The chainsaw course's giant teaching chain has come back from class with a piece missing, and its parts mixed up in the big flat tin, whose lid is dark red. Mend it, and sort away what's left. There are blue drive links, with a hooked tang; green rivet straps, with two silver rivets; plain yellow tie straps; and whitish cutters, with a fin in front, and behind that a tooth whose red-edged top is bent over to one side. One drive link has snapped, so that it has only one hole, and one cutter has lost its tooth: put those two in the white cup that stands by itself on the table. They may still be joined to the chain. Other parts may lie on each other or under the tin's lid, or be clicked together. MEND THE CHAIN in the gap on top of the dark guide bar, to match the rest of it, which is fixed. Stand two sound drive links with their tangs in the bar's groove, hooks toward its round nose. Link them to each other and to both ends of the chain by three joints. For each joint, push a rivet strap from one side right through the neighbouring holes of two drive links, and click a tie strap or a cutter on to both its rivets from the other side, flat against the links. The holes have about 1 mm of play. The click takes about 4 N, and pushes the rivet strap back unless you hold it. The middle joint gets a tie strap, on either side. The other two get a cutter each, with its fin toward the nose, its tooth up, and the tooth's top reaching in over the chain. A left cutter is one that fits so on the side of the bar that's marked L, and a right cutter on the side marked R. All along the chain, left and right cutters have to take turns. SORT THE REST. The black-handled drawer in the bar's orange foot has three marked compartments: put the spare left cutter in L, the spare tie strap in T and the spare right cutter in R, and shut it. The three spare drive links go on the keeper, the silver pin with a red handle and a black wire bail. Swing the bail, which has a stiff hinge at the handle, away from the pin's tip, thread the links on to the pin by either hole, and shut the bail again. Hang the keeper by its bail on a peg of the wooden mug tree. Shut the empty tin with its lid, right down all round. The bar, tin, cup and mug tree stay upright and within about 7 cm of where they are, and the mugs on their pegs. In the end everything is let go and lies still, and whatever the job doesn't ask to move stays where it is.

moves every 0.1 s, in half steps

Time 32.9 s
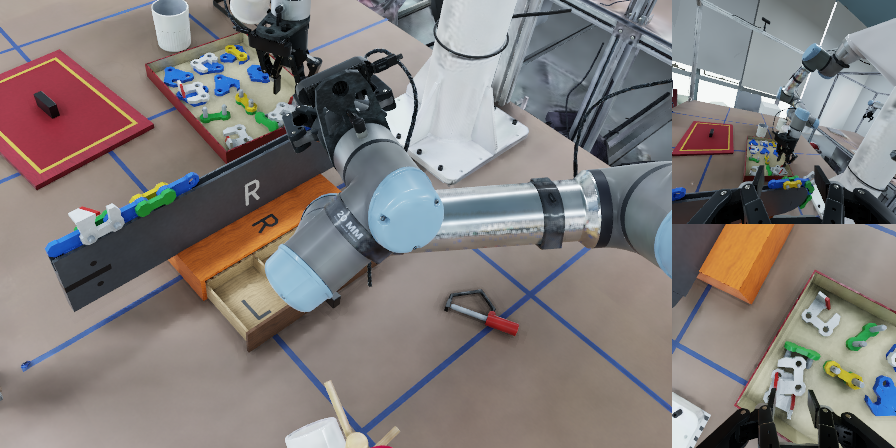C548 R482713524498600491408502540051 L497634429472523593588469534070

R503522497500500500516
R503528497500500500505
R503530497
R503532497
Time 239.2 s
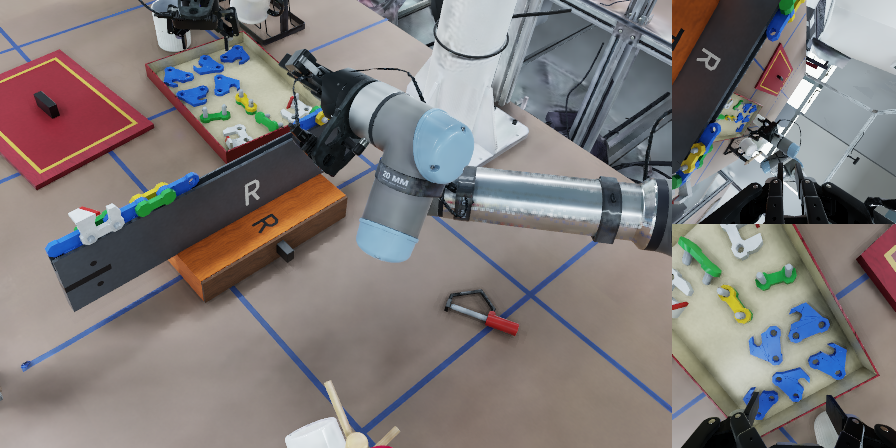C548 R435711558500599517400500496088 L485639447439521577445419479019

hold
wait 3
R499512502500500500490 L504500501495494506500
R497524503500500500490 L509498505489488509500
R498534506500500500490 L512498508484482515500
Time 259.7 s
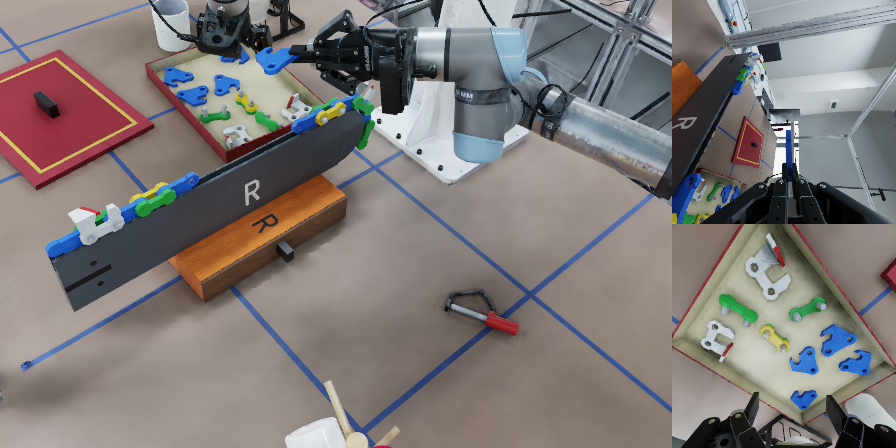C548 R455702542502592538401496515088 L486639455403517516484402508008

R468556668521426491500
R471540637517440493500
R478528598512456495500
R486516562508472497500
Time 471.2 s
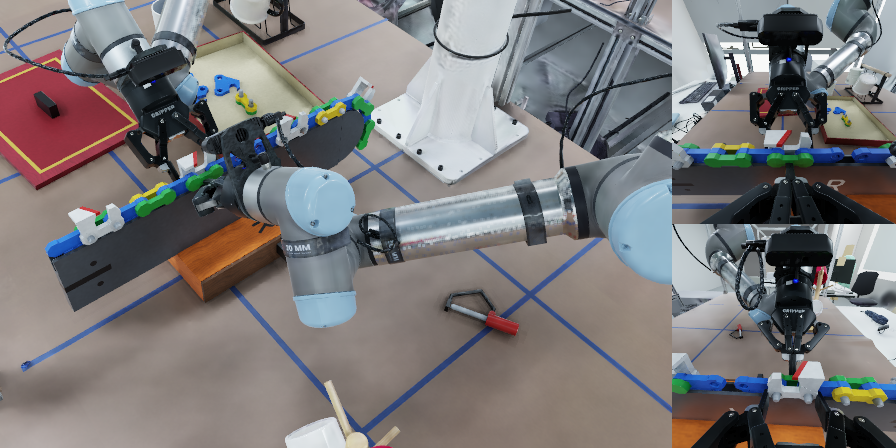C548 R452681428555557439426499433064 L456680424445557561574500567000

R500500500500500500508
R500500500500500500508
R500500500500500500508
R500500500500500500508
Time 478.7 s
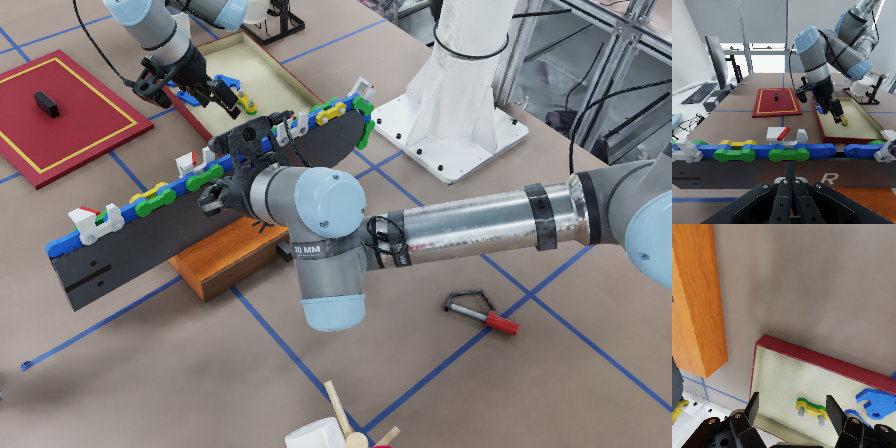C548 R452710507543588520427521565087 L458677421445557561574500567000

R522498633554536505500
R521496613547530504500
R516494591539524504500
R514496566527516502500
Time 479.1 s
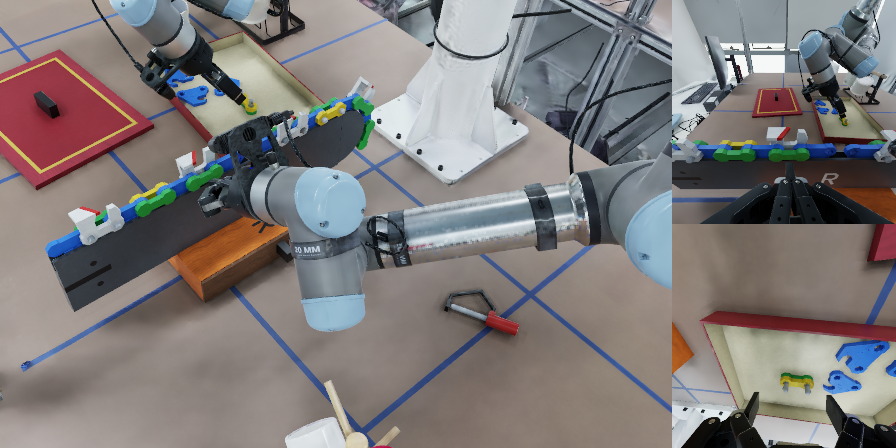C548 R454710520545584531436506576087 L458677421445557561574500567000

R510496540517510502500
R507498522510504501500
R505500512
R503500505
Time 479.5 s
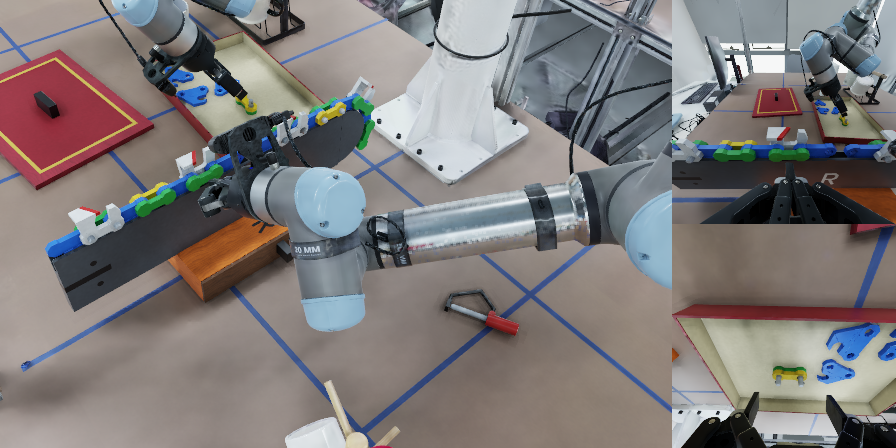C548 R454710525546582535439500579087 L458677421445557561574500567000

R503502503
hold
hold
hold
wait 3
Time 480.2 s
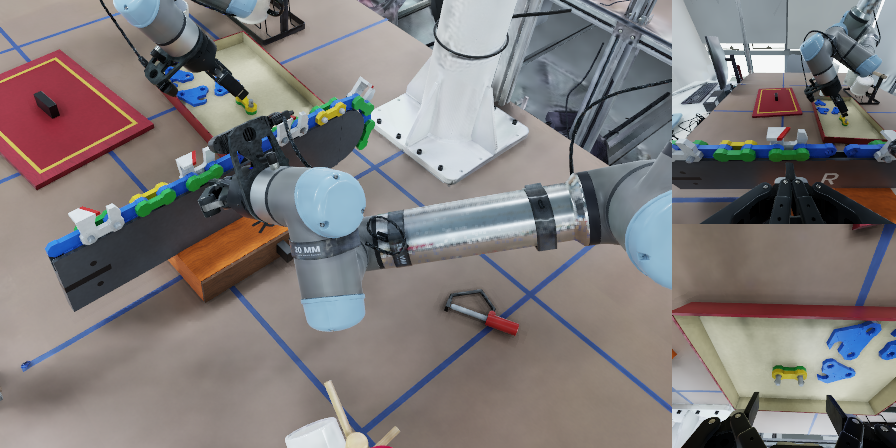C548 R455710525546581536439500579087 L458677421445557561574500567000

L509490505500500500540
L518480513500500500540
L525468520500500500540
L531462525500500500540
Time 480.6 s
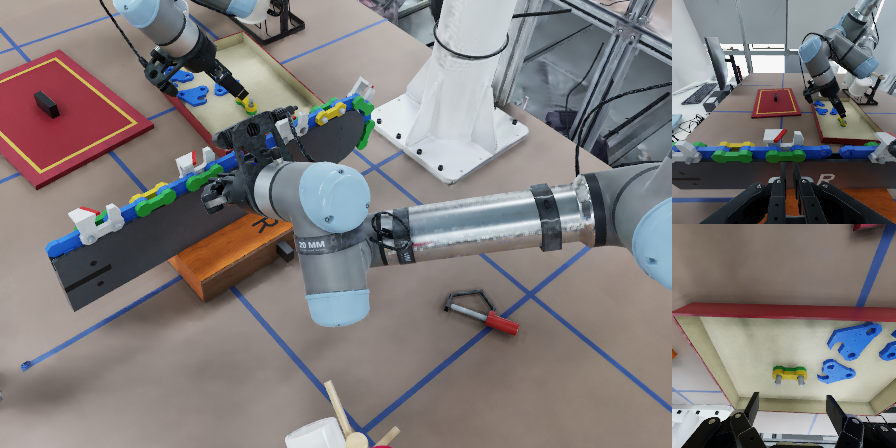C548 R455710525546581536438500579087 L460675422445557561574500567020

L534460527500500500540
L536458529500500500540
L536458529500500500540
L536458529500500500540
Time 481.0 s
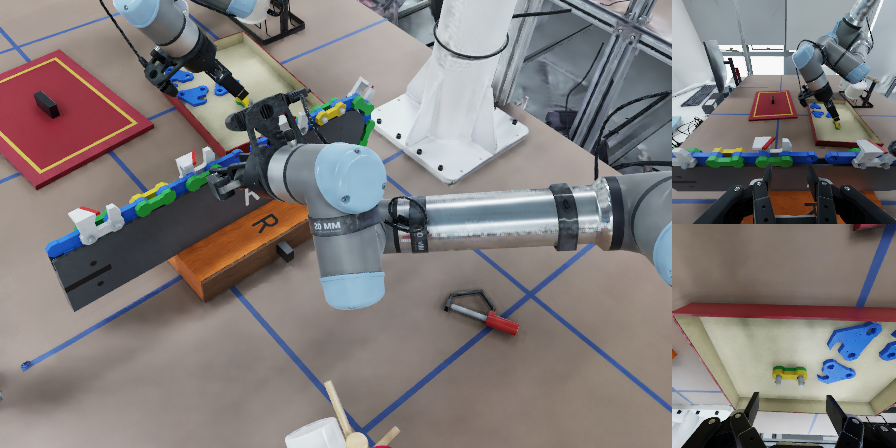C548 R455710525546581536439500579087 L464669425445557561574500567058

L538458530500500500533
L538458530500502500519
L538458530500502500506
L538458530
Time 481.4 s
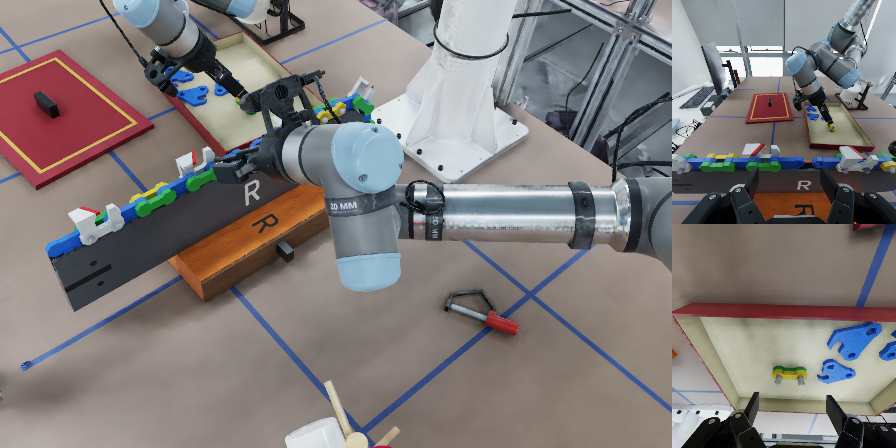C548 R455710525546581536439500579087 L468664428445557561574500567083

L538458530
L538458530
L538456530
L536456532
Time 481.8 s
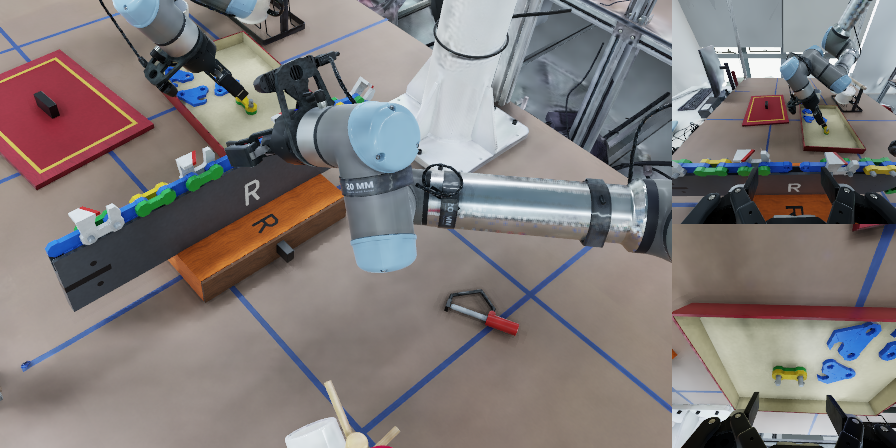C548 R455710525546581536439500579087 L473659431446557561575500566083

L529466525
L520478517
L512488511
L505494507
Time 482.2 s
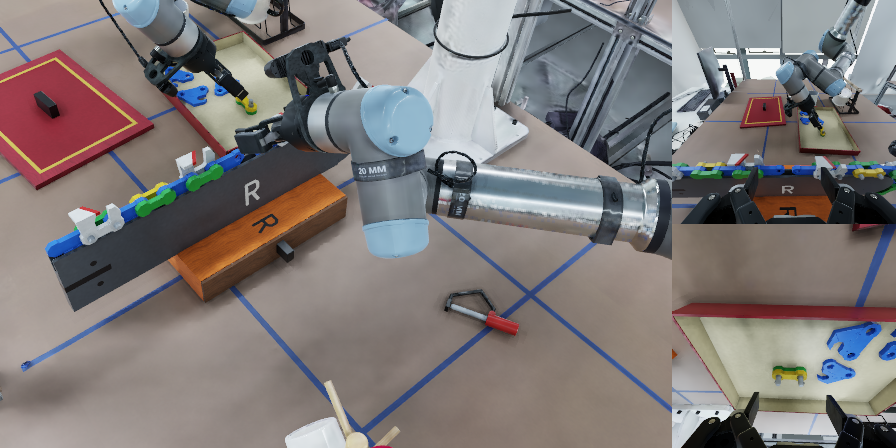C548 R455710525546581536439500579087 L476656433446557561575500566083

L502498504
hold
hold
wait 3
R507508504500500500486
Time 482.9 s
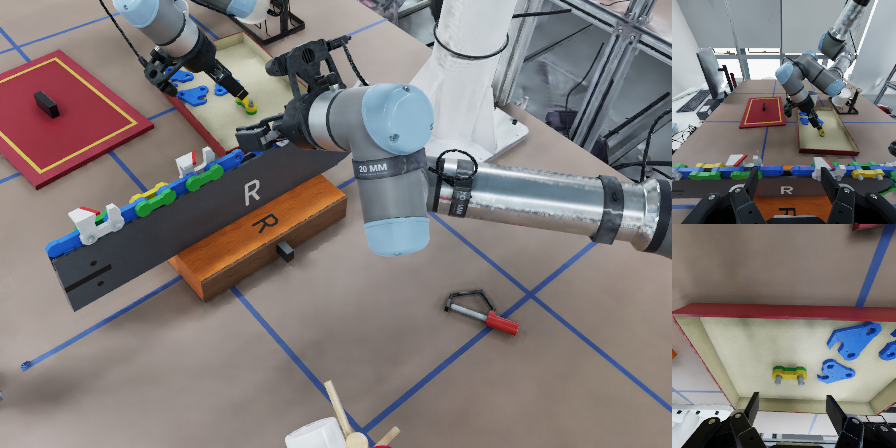C548 R455710525546581536439500579087 L476655434446557561575500566083

R513518506499500502486
R515520507499500502486
R518528510
R521532513500500500495
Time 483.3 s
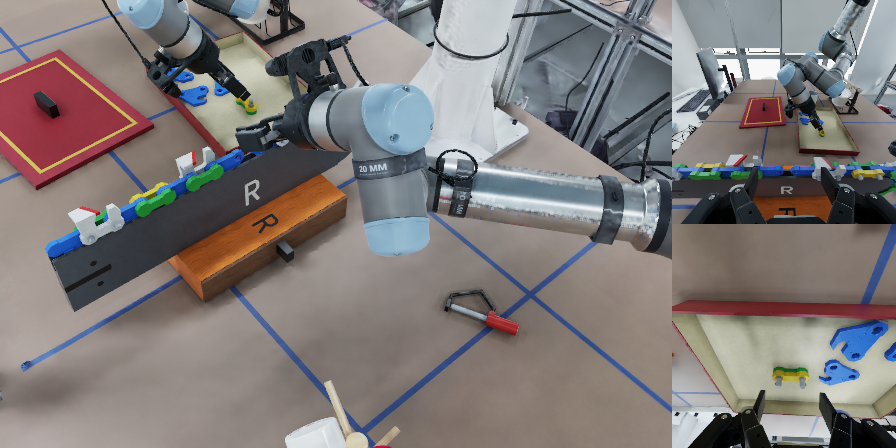C548 R456712526545582535439500579074 L476655434446557561575500566083

R516528512
R516530512
R517530514
R517530514
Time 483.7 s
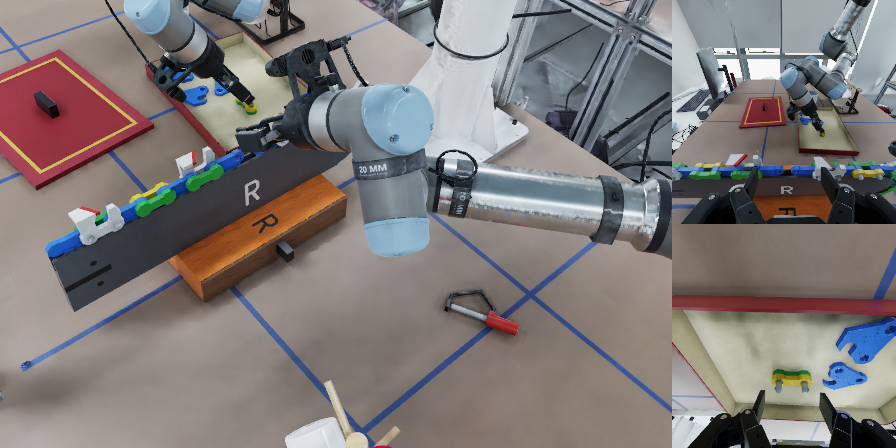C548 R458715527546582535439500579074 L476656434446557561575500566083

R515530513
R514528512
R514526512
R512524511
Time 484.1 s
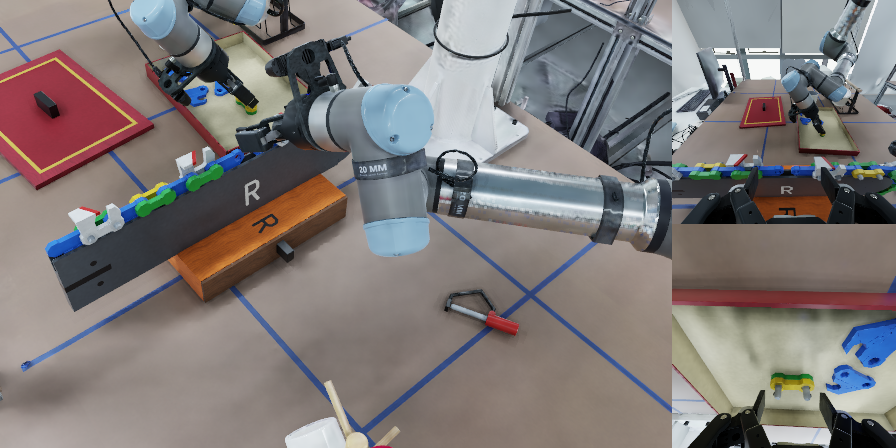C548 R460718528546582535439500579074 L476656434446557561575500566083

R511520509
R509518508
R508516507
R506514505
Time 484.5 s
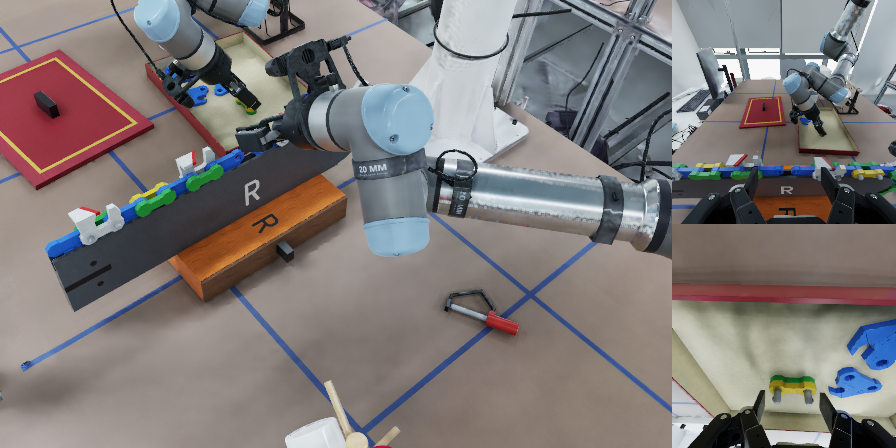C548 R461720529546582535439500579074 L476656434446557561575500566083

R506512505
R505510504
R502508504
R502506504
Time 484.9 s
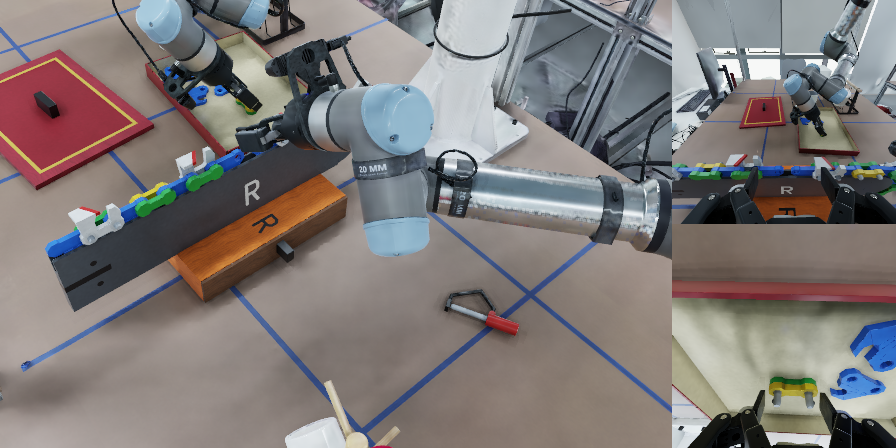C548 R462721530546582535439500579074 L476656434446557561575500566083

R500506503
R500504503500500500460
R502504501500500500460
R502502501500500500460
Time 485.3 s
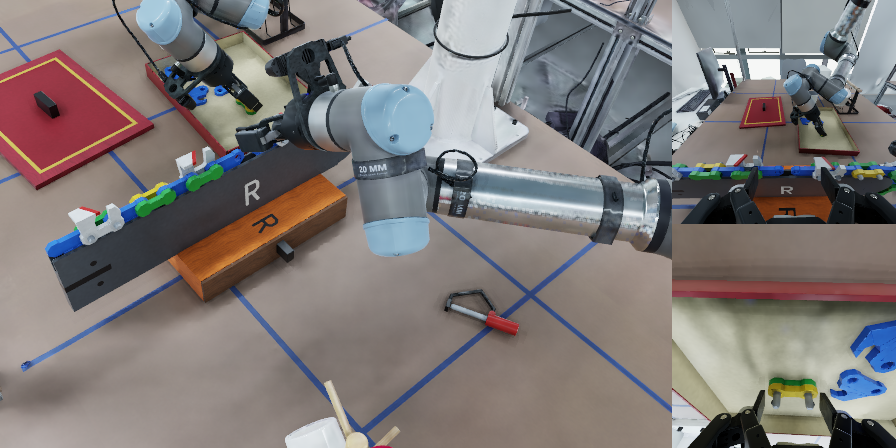C548 R462721530546582535439500579069 L476656434446557561575500566083

hold
R500500500500500500460
R500500500500500500460
R500500500500500500460
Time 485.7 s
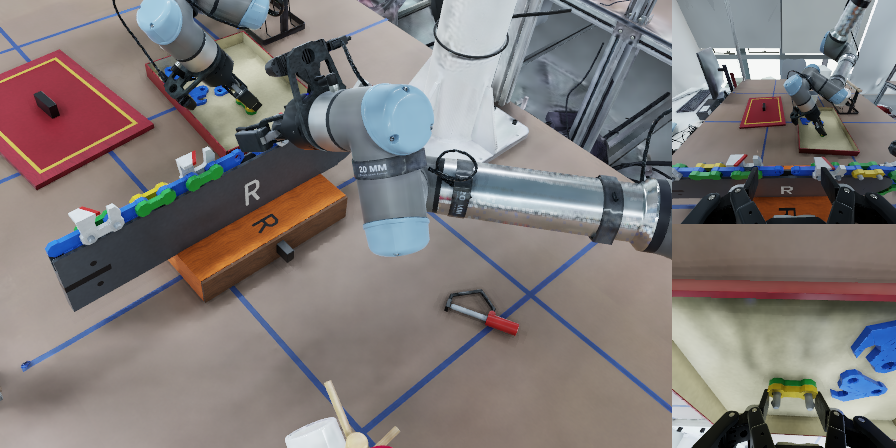C548 R462721530546582535439500579063 L476655434446557561575500566083

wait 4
R492486493
R484472488
R478458483
R471446475
R470442474
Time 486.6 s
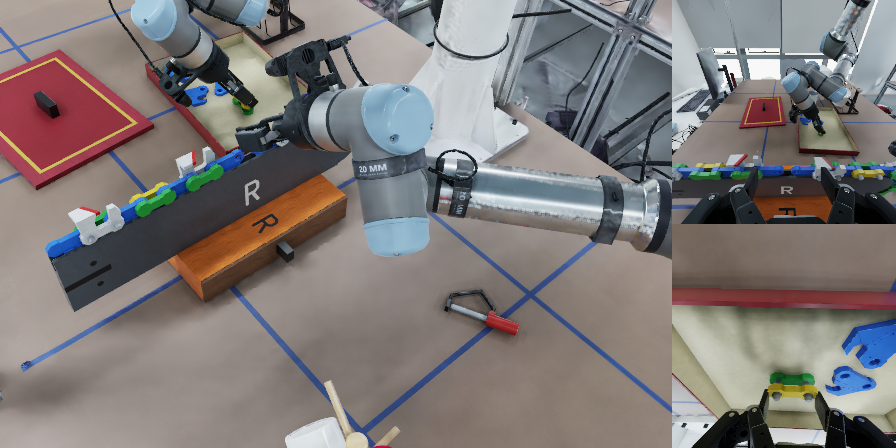C548 R459718529545582536439500579063 L476655434446557561575500566083

R468440472
R458428493
R447416515
R431398546
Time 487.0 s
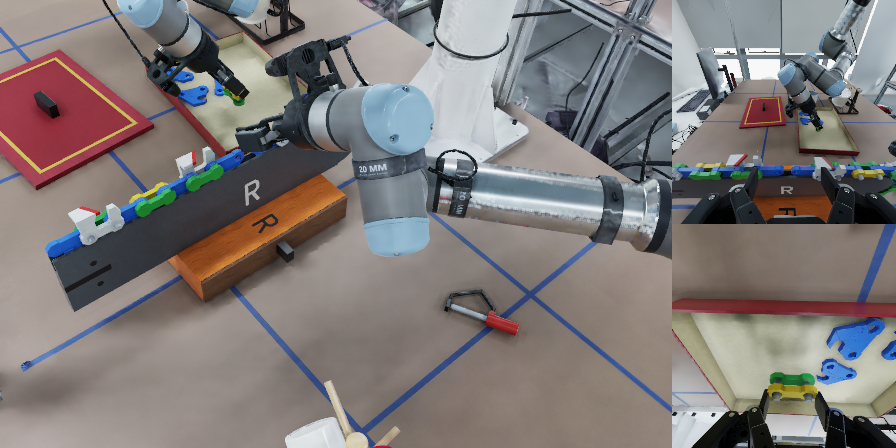C548 R455710528545582536439500579063 L476655434446557561575500566083

R418386572
R434408564
R454434547
R475460529
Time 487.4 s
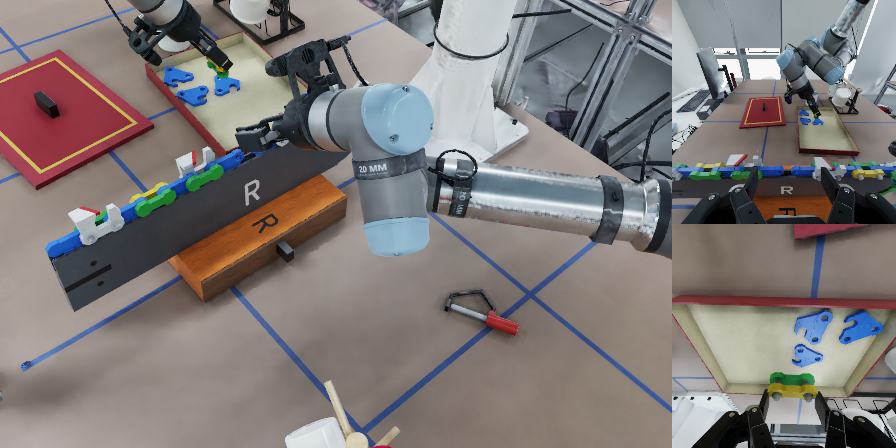C548 R446699535545582536439500579063 L476655434446557561575500566083

R488478514
R496490505
hold
R502504494
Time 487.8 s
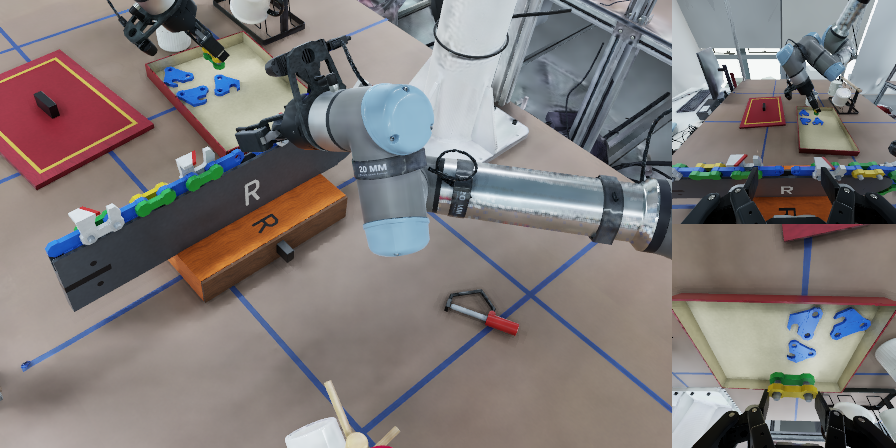C548 R445696537546582535439500579063 L476655434446557561575500566083

R504506493
R504508493
R504508495
R504506498
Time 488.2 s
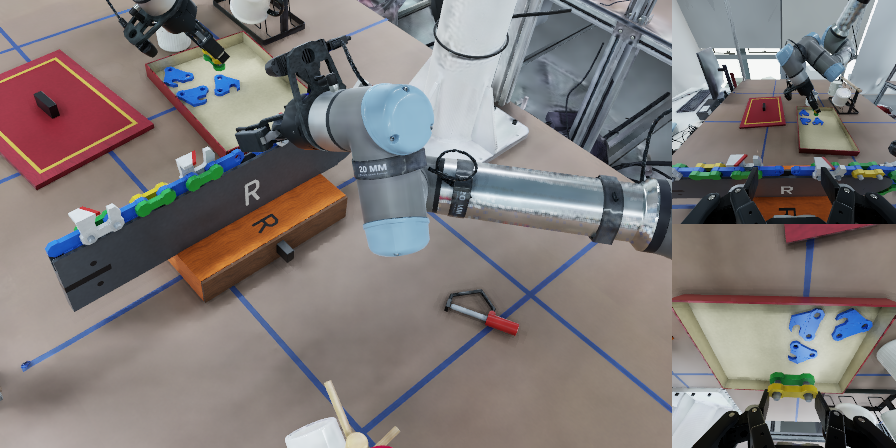C548 R445697536546582535439500579063 L476655434446557561575500566084

R503504500
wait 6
R498498499
R498502487494496500490
R497504470487490499490
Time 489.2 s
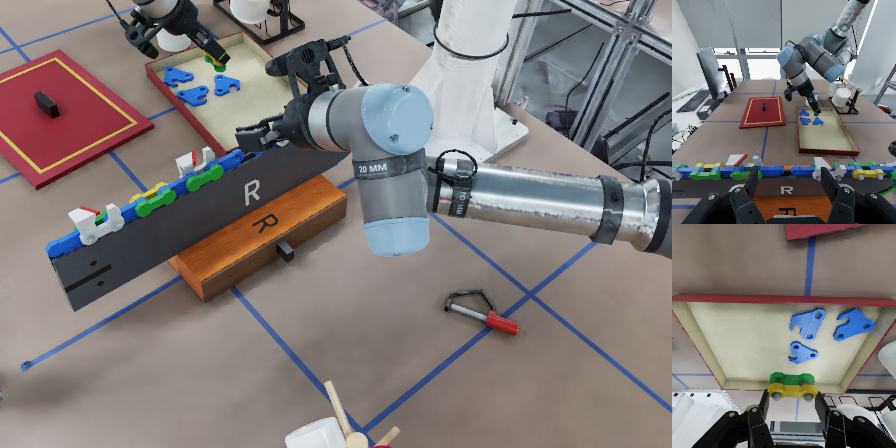C548 R446697536545582535438500579063 L476655434446557561575500566084

R494508449479482500490
R495512427470476498490
R494516407462468498490
R496516385453462499490
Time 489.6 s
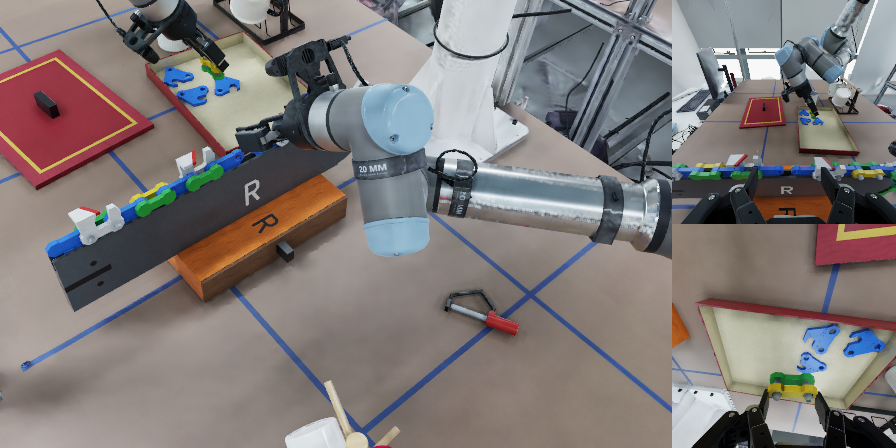C548 R445698528543585530431509572063 L476655434446557561575500566084

R499514367446456498490
R503510351438452499490
R510502336432446499490
R516494326426442499490
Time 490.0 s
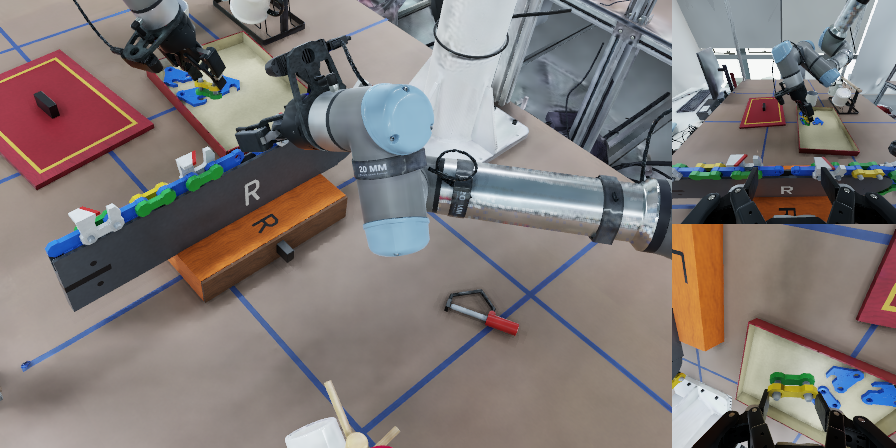C548 R445700511539591516419525553063 L476655434446557561575500566084

R521484317423440500490
R528472312419438501490
R534460312418438503490
R543448314414438504490
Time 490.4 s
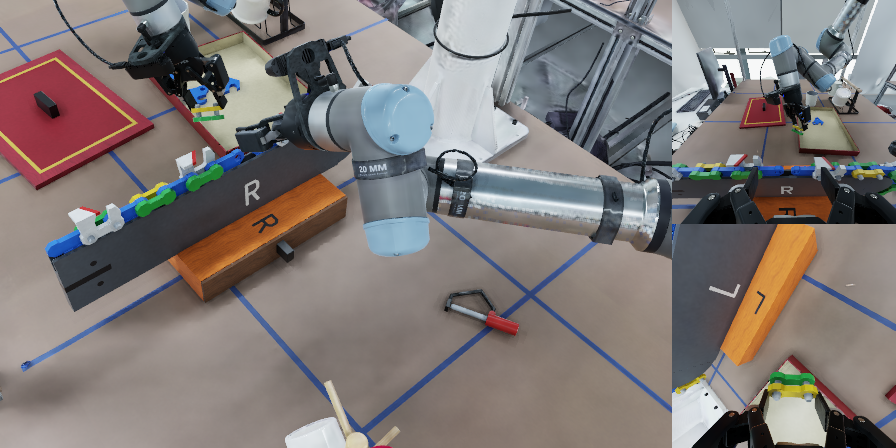C548 R447697489537593495409537520063 L476655434446557561575500566084

R549436319413438506490
R555426328413438506490
R558416339413440506490
R562410350415442506490
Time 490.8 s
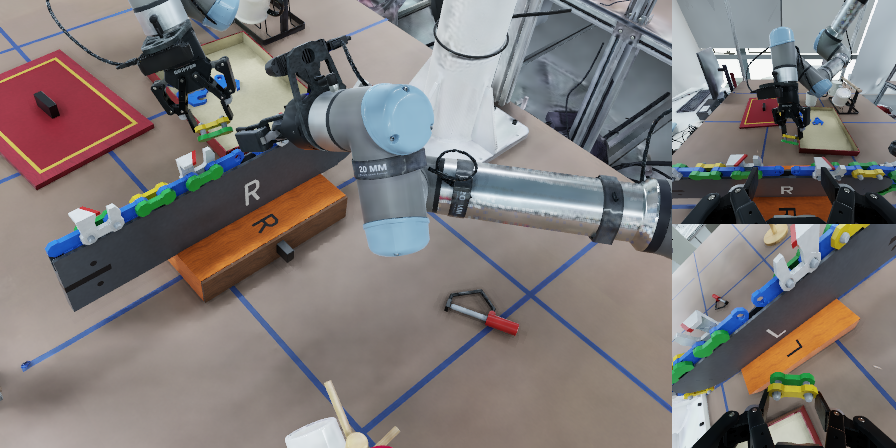C548 R453688468539587471408535482063 L476655434446557561575500566084

R563404367415446506490
R564402381420450507490
R562402398424454505490
R559406414429460505490
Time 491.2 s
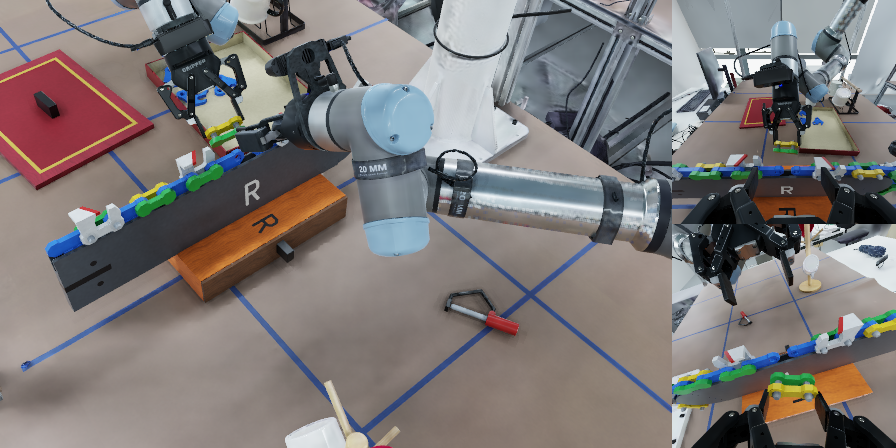C548 R459678454544577454413524456063 L476655434446557561575500566084

R555412428435464504490
R547420443444468504490
R541430456452474503490
R535444466460480503490
